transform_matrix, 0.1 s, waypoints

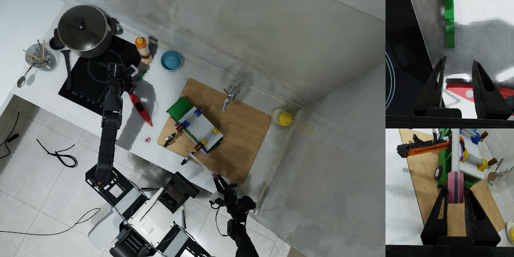R 298 -95 194, 34 88 -33, 84 -13 52, 18. L 391 539 53, 47 -2 -88, -5 -100 -1, 30. Camera 237 8 1458, 12 10 -99, 65 -76 1
right matrix: -0.417 0.842 0.341 0.298 0.457 -0.130 0.880 -0.095 0.785 0.523 -0.331 0.194; gripper: 0.018
left matrix: 0.881 -0.050 0.471 0.391 -0.047 -0.999 -0.017 0.539 0.471 -0.007 -0.882 0.053; gripper: 0.030

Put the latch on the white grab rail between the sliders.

right matrix: -0.416 0.843 0.341 0.297 0.458 -0.130 0.879 -0.095 0.786 0.522 -0.332 0.194; gripper: 0.000
left matrix: 0.880 0.003 0.475 0.395 0.003 -1.000 0.001 0.547 0.475 0.000 -0.880 0.052; gripper: 0.029
